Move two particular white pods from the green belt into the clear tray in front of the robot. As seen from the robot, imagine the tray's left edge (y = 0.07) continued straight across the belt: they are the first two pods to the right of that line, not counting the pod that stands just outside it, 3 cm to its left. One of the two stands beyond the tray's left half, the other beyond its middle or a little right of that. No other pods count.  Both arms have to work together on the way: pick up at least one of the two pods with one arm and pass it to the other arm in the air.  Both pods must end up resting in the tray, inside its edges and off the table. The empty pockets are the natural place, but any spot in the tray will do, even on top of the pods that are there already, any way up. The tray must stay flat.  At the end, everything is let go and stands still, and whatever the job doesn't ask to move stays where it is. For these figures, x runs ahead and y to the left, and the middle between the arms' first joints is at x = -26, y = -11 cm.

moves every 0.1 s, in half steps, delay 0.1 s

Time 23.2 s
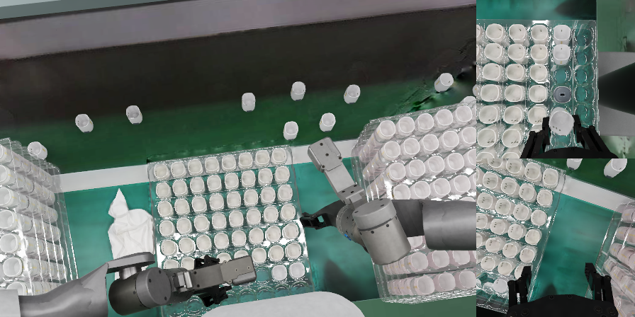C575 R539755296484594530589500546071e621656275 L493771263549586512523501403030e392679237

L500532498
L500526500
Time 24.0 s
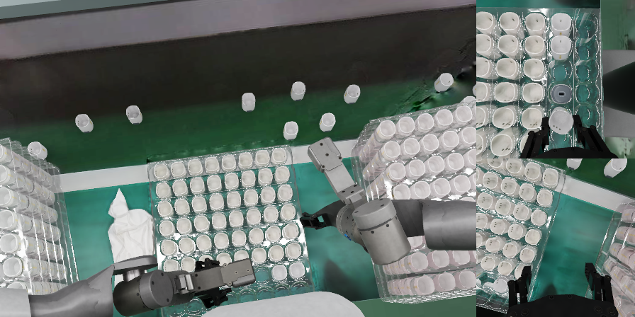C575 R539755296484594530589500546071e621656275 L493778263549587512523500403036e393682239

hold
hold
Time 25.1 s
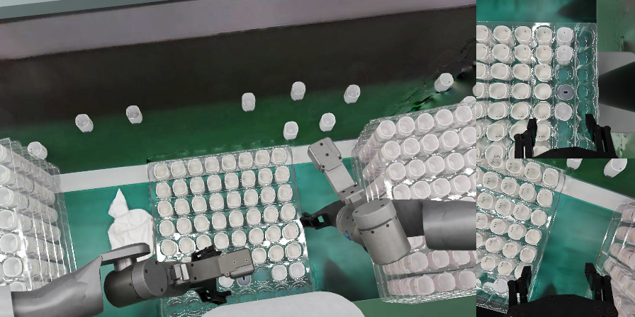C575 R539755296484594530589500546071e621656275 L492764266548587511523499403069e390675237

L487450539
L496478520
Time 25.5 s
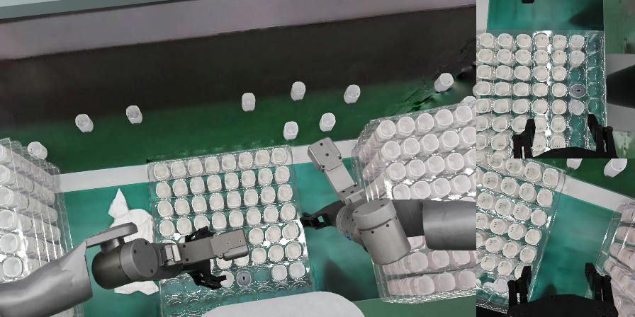C575 R539755296484594530589500546071e621656275 L490756272549587512523500403071e389671236

hold
hold
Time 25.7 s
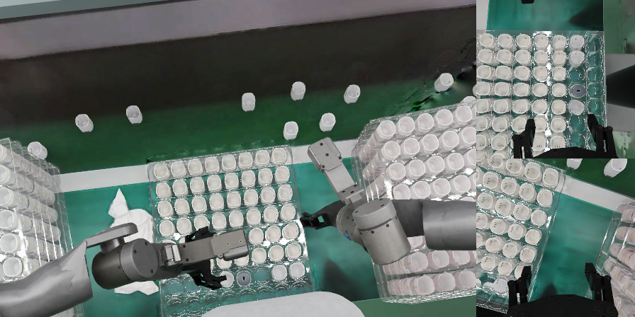C575 R539755296484594530589500546071e621656275 L490756272549586512523500403071e389671236

hold
hold
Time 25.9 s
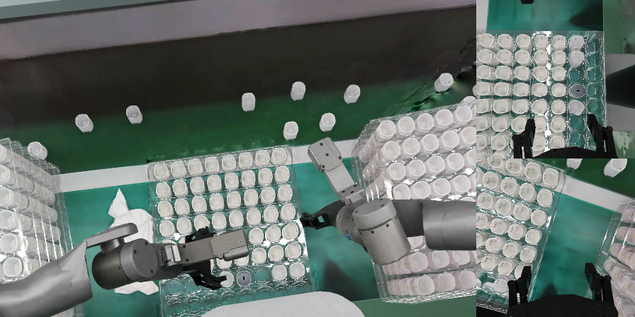C575 R539755296484594530589500546071e621656275 L490756272549586512523500403071e389671236

hold
hold
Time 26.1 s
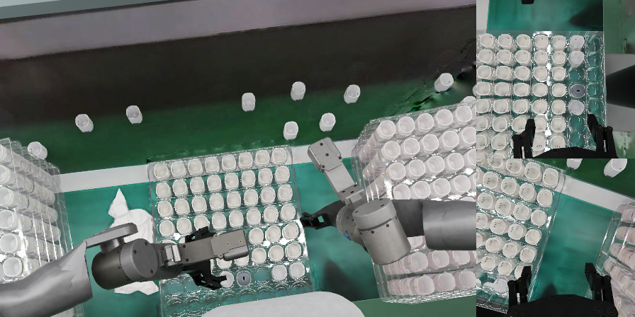C575 R539755296484594530589500546071e621656275 L490756272549586512523500403071e389671236

hold
hold
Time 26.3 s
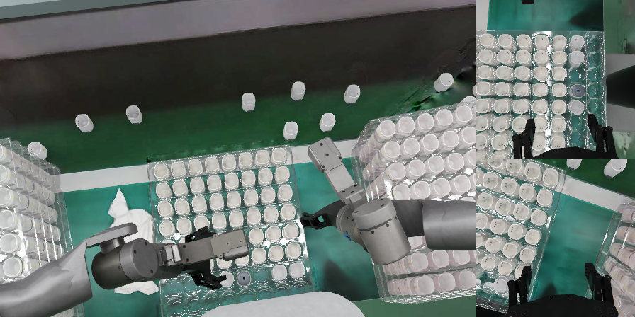C575 R539755296484594530589500546071e621656275 L490756272549586512523501403071e389671236

hold
hold
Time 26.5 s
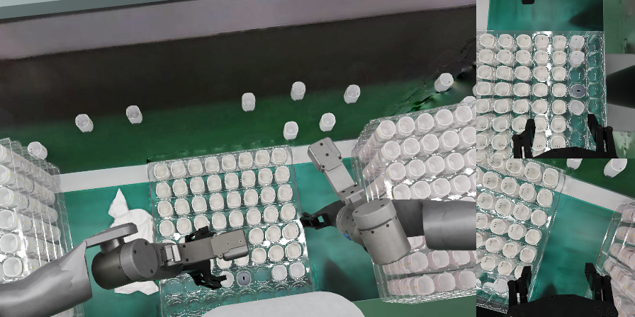C575 R539755296484594530589500546071e621656275 L490756272549586512523501403071e389671236

done
